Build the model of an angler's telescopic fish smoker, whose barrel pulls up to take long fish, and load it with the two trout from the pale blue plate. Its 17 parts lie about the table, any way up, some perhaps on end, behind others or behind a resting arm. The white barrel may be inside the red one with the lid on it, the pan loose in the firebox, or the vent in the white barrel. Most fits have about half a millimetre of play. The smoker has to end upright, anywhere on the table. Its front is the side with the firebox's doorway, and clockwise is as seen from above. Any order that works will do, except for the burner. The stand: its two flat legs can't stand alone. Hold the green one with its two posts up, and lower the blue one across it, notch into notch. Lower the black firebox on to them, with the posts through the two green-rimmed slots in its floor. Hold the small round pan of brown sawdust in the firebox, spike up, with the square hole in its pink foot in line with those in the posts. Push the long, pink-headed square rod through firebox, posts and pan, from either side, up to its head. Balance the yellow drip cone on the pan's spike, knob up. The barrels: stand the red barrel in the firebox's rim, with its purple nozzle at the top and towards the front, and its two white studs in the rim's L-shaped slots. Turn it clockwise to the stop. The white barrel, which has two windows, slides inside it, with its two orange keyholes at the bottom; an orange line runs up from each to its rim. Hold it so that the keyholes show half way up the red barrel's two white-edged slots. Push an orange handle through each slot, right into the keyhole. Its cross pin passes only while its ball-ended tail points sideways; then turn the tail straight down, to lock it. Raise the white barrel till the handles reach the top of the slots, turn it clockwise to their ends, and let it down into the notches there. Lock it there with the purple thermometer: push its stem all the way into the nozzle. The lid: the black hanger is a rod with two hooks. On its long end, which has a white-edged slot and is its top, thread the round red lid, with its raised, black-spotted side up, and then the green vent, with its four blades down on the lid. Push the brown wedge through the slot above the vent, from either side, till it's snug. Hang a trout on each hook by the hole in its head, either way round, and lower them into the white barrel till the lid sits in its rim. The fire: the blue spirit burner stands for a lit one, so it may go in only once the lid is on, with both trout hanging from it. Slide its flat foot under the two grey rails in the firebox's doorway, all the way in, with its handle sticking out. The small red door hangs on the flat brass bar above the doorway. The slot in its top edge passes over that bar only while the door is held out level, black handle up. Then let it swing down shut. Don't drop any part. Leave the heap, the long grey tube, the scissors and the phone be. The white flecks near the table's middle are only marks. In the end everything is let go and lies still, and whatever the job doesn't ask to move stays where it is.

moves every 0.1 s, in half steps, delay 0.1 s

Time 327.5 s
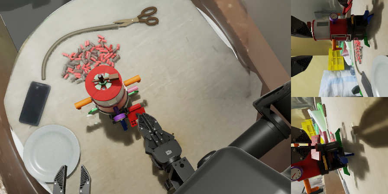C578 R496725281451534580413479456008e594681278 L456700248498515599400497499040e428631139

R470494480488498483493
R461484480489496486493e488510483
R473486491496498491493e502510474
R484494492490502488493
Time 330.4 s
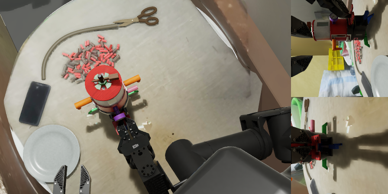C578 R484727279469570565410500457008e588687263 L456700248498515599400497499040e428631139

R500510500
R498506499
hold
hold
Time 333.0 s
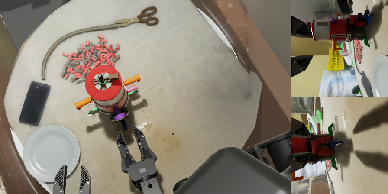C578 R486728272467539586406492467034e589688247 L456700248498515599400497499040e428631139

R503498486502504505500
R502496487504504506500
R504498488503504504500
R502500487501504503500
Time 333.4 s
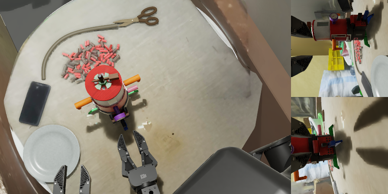C578 R487728270468537587405490470034e588688245 L456700248498515599400497499040e428631139

R501498489502504505500
R501498494
hold
hold
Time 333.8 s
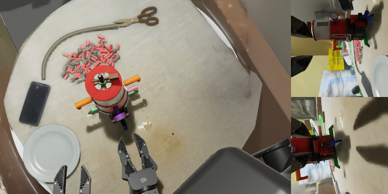C578 R487728268469535588405488471034e587688243 L456700248498515599400497499040e428631139

hold
hold
hold
hold
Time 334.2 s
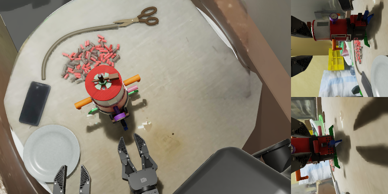C578 R487728268469535588405488471034e587688243 L456700248498515599400497499040e428631139

hold
hold
hold
hold
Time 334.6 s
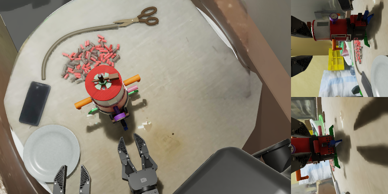C578 R487727268469535588405488471034e587688243 L456700248498515599400497499040e428631139

hold
hold
hold
hold
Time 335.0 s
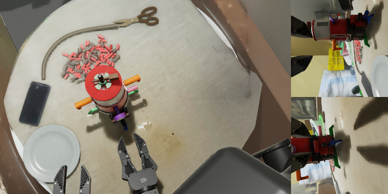C578 R487727268469535588405488471034e587688243 L456700248498515599400497499040e428631139

done
